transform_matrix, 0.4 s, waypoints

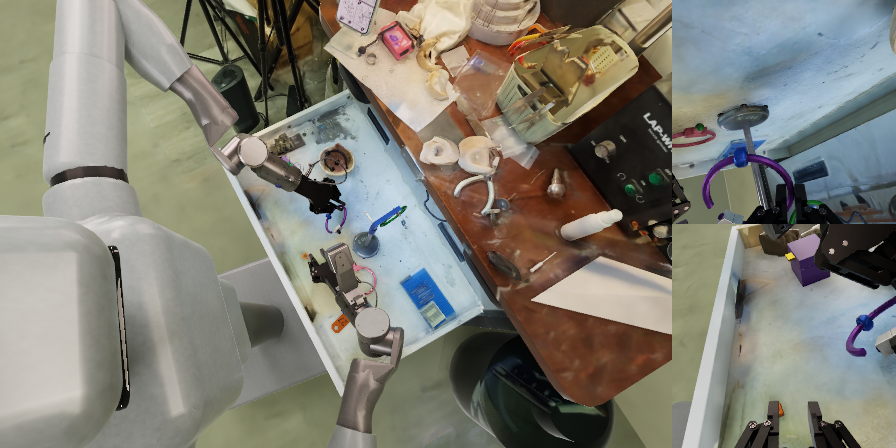R 248 89 65, -22 80 -56, 97 13 -21, 23. L 340 179 117, 62 -45 -64, 72 66 24, 6. Camera 244 -56 924, 8 23 -97, 94 -34 0
right matrix: 0.094 0.970 -0.223 0.248 0.586 0.127 0.800 0.089 0.805 -0.207 -0.557 0.065; gripper: 0.023
left matrix: -0.312 0.717 0.624 0.340 0.604 0.656 -0.452 0.179 -0.733 0.236 -0.638 0.117; gripper: 0.006

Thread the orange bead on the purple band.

right matrix: -0.104 0.952 -0.289 0.239 0.598 0.292 0.746 0.087 0.795 -0.095 -0.600 0.050; gripper: 0.024
left matrix: -0.312 0.717 0.624 0.340 0.603 0.656 -0.453 0.179 -0.734 0.235 -0.637 0.118; gripper: 0.000
